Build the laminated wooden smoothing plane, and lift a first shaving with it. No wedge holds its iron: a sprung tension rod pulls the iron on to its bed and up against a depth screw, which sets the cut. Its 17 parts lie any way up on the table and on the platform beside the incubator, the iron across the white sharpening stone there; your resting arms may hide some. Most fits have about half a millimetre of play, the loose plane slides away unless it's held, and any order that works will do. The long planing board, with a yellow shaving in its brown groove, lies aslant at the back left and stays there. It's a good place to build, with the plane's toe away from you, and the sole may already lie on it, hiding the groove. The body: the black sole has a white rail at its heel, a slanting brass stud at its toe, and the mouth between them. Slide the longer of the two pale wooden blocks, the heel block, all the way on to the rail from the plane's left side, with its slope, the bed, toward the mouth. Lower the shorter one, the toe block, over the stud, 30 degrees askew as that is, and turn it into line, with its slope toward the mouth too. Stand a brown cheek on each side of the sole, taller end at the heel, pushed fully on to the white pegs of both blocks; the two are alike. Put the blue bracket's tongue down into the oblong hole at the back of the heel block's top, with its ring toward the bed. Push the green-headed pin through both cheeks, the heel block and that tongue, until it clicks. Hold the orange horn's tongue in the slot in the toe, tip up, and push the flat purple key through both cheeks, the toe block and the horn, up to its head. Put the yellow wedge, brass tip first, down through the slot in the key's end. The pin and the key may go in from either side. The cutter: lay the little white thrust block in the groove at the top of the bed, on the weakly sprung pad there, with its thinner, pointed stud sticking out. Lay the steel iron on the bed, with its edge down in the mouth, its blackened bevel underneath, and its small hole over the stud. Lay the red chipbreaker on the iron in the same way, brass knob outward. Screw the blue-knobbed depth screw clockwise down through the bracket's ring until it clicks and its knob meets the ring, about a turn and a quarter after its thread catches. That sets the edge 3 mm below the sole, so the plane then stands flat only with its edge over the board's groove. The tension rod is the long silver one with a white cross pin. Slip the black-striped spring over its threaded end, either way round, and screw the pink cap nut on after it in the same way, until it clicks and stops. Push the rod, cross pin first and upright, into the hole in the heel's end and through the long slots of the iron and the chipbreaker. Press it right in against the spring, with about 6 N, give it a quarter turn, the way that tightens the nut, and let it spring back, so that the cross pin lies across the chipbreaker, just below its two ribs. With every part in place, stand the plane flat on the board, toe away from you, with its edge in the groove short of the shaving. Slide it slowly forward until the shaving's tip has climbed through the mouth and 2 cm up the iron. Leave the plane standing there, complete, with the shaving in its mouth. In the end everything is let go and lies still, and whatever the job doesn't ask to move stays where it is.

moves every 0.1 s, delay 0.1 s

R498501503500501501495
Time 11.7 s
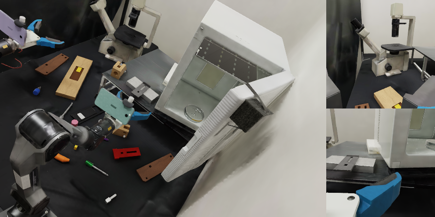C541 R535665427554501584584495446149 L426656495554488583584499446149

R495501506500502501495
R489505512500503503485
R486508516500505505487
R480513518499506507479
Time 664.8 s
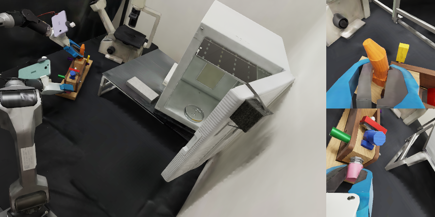C541 R457701453542548577573432502026 L456691515580550534537503407022

R498500503 L503501493
R498500502 L503501493
R498500502 L504501493
R498500502 L504501493
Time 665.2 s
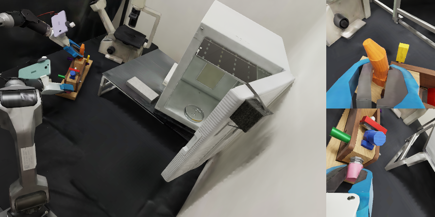C541 R457701453542548577573431503026 L456691515579550534538504407022

R498500502 L504501494
R498500502 L504501494
R498500502 L504501494
R498500502501500504490 L503501494
R498501502500500507490 L503501494
R498502502500500514490 L503501494
R498502502500499521490 L503502494
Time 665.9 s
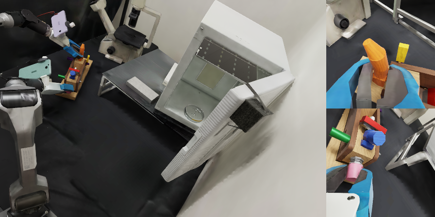C541 R457701453540550577575434503026 L456691515579550535538504408022

R497502502500499525490 L503501494
R497502502500499528490 L503502494
R496501502501500529490 L504502494
R496501502501500529490 L504502493
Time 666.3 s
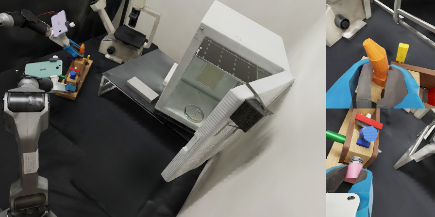C541 R457701453525559577590456504026 L456691516579550535538504408022

R496500502502500529490 L504502493
R497499502503501530490 L504502493
R497499502503501529490 L504502493
R497498502502501527490 L504502492
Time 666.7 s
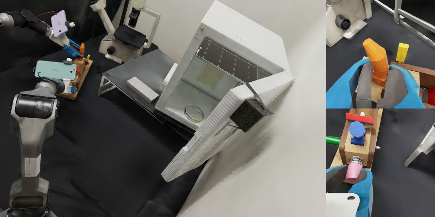C541 R457702453507562578598482505026 L456691516579550536538505408022

R497497502500501526490 L504502492
R497497501499502526490 L504503492
R496498500497502527490 L504503491
R496499499495502528490 L504503491
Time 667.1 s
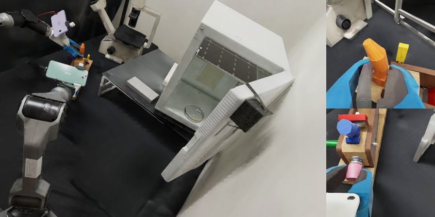C541 R457702454490562578600507507026 L456691516579550536539505408022

R496499500494502529490 L504503491
R495499500494502530490 L504503491
R494499500495501530490 L504503491
R494499501496502530490 L504503491
